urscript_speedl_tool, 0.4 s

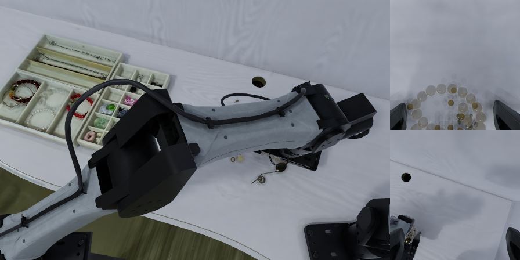R 372 261 327, -1 89 46, 100 -2 5, 98. L 208 552 240, 9 96 27, 94 0 -33, 84. Camera 567, 3 89 46, 100 -3 0

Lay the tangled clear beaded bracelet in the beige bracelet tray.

speedl(in_tool([0.000, 0.000, 0.000, 0.00, 0.00, 0.00]), a=5) # right
rq_move(0) # right
speedl(in_tool([-0.003, -0.001, 0.002, 0.00, -0.01, 0.01]), a=5) # left
rq_move(72) # left
